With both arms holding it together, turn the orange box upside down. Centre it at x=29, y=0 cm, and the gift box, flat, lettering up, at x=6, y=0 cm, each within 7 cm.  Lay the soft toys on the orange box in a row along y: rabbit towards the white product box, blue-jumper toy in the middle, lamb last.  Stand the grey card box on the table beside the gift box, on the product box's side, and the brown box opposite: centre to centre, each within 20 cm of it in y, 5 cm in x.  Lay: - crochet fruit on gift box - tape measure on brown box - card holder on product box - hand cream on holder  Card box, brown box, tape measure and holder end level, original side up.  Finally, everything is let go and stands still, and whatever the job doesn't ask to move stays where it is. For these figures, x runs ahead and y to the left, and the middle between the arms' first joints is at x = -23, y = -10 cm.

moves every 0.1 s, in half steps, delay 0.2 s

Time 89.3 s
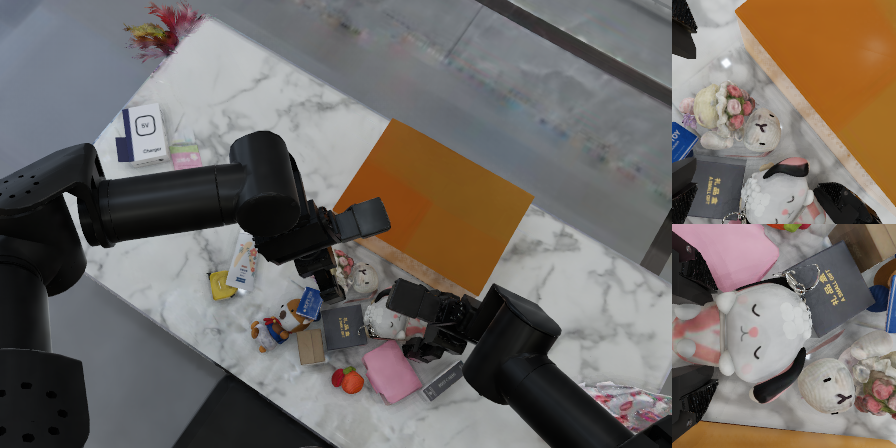C573 R530775285471595509534501594049e573658220 L493754310520598507531500405083e414660294

hold
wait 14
R500470500
R499440498
R500408509503502501500
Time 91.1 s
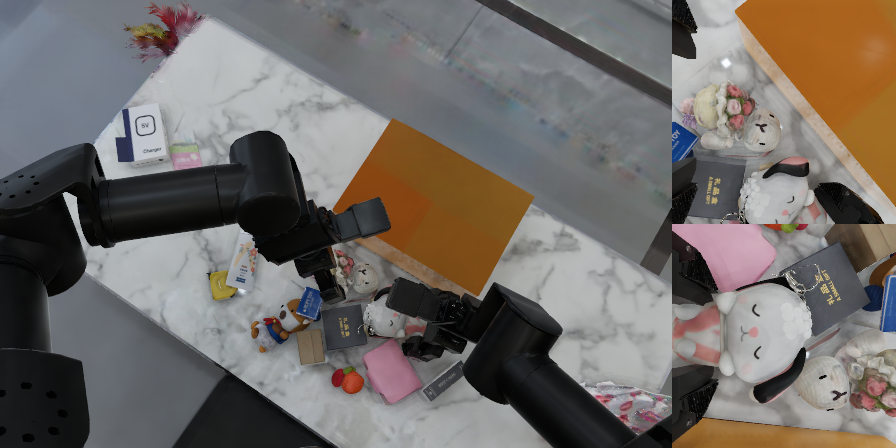C573 R530774285471595509535501594049e574656220 L493754310520598507531500405083e414660294

R498394510
R501416515506514504500
R501444515510530506500e526506461
R504460509510534506500e522522452
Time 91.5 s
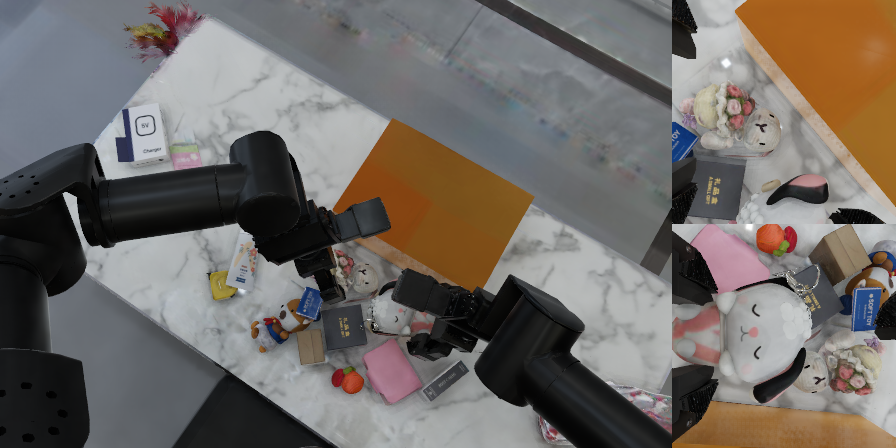C573 R530757286471595511538501592049e582649217 L493754310520598507531500405083e414660294

R497462508509534509500
R501460515510534511500
R505464515509534509500
R510470517509536509500
